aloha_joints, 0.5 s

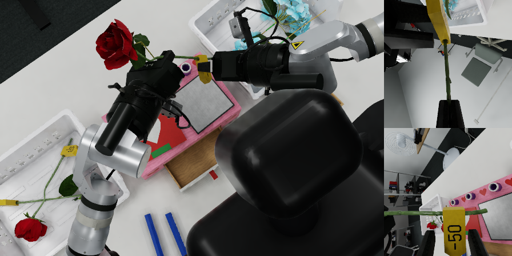R joints -48 -84 55 -143 -14 39 43, 347 -111 338, 62 52 -59, -19 -63 -75, 42. L joints -44 38 -25 -121 52 47 -127, 404 -37 411, 46 -82 -35, 56 57 -60, 4. Camera 104 121 1354, 15 -11 -98, -60 -80 0
[-0.774, 0.667, -0.439, -2.120, 0.903, 0.818, -2.209, 0.05, -0.830, -1.460, 0.953, -2.487, -0.244, 0.680, 0.747, 0.46]

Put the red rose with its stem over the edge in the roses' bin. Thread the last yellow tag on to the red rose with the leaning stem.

[-0.777, 0.674, -0.434, -2.123, 0.907, 0.821, -2.207, 0.00, -0.770, -1.595, 0.904, -2.576, -0.222, 0.642, 0.809, 0.46]
